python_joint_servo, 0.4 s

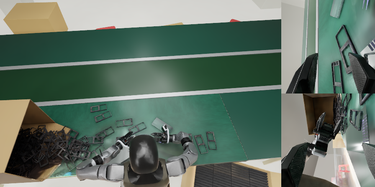R joints -33 -44 34 35 88 64 64, 232 -70 80, 16 99 2, -6 3 -100, 71. L joints -19 71 -55 -28 25 6 11, 250 61 80, 66 -69 -30, -40 2 -92, 41. Camera -130 23 1117, 57 -3 -82, -8 -100 -1
right.servo_j([-0.568, -0.767, 0.600, 0.608, 1.538, 1.124, 1.112])
right.gripper.move(0.071)
left.servo_j([-0.336, 1.244, -0.965, -0.491, 0.428, 0.108, 0.187])
left.gripper.move(0.041)

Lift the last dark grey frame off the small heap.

right.servo_j([-0.580, -0.764, 0.600, 0.607, 1.542, 1.125, 1.113])
right.gripper.move(0.072)
left.servo_j([-0.336, 1.244, -0.966, -0.515, 0.430, 0.122, 0.181])
left.gripper.move(0.040)
